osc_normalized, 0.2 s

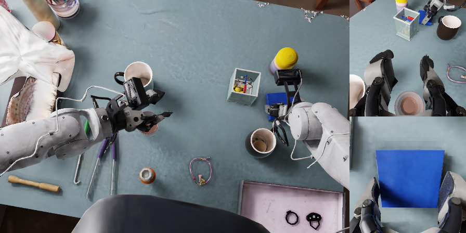R 517 -282 12, 41 10 -91, 24 -97 0, 91. L 414 61 187, 50 -81 -31, -85 -53 1, 38. Camera 189 -6 1039, 23 4 -97, 17 -99 0

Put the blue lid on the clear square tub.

[0.004, 0.002, 0.018, 0.000, 0.000, 0.000, 0.16, 0.000, 0.000, 0.000, 0.000, 0.000, 0.000, 0.37]
